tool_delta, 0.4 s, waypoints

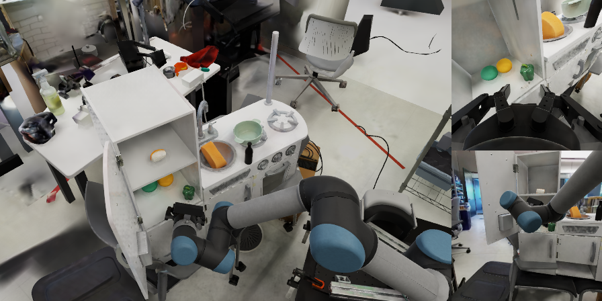R -143 1061 692, -9 51 85, 97 23 -4, 63. Camera 1312, 0 74 68, 100 0 0

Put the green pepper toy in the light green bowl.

R521490555472501543501
